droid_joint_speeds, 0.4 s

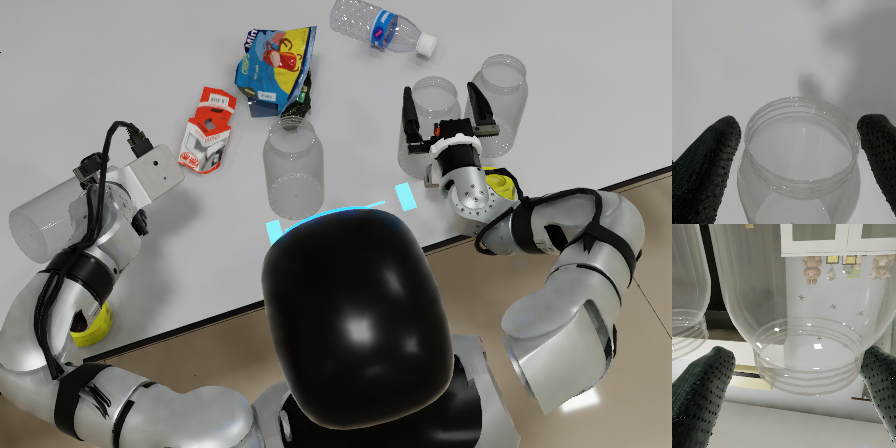R joints -51 -51 93 16 -98 48 47, 424 -215 143, 99 -15 -2, 15 99 4, 74. L joints -74 65 -77 5 -22 42 -21, 422 206 103, 71 -2 -70, -67 -29 -68, 68. Camera -213 107 967, 50 -15 -85, -28 -96 0

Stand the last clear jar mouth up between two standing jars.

[-0.26, -0.53, 0.16, -0.92, 0.08, 0.11, 0.26, 0.00, 0.56, 0.16, 0.81, -0.46, -0.94, -0.10, 0.82, 0.22]
